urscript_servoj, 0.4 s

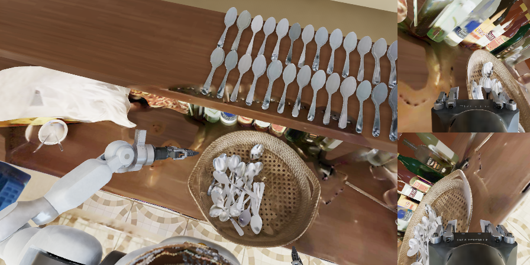R joints -142 86 52 124 68 -14 -18, 173 -314 93, 84 7 -54, -41 -57 -71, 47. L joints 71 -38 -6 -98 -82 33 14, 442 117 88, 44 -75 -49, -31 -64 71, 47. Camera 77 0 1050, 42 11 -90, 25 -97 0
servoj([-2.4857, 1.5062, 0.9138, 2.1668, 1.1817, -0.2386, -0.3172]) # right
rq_move(136) # right
servoj([1.2415, -0.6717, -0.1061, -1.7153, -1.4256, 0.5678, 0.2453]) # left
rq_move(136) # left

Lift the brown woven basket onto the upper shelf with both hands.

servoj([-2.5004, 1.4521, 0.8617, 2.1657, 1.2830, -0.1899, -0.2570]) # right
rq_move(137) # right
servoj([1.1661, -0.6432, -0.0026, -1.6442, -1.4799, 0.5371, 0.3125]) # left
